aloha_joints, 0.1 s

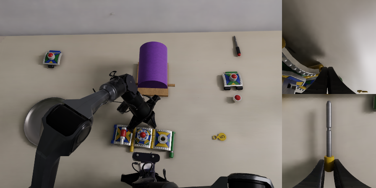R joints 77 109 -54 -23 43 109, 95 -3 29, 26 -3 -96, -14 -99 0, 12. L joints -32 131 -86 -41 62 -61, 282 -18 26, -35 -45 -82, 79 -61 -1, 0. Camera 10 -1 872, 43 3 -90, 1 -100 -3
[-0.559, 2.292, -1.507, -0.721, 1.083, -1.057, 0.00, 1.337, 1.907, -0.951, -0.406, 0.746, 1.906, 0.12]

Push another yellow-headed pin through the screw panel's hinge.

[-0.554, 2.300, -1.497, -0.742, 1.056, -1.035, 0.00, 1.338, 1.929, -0.940, -0.433, 0.715, 1.938, 0.00]
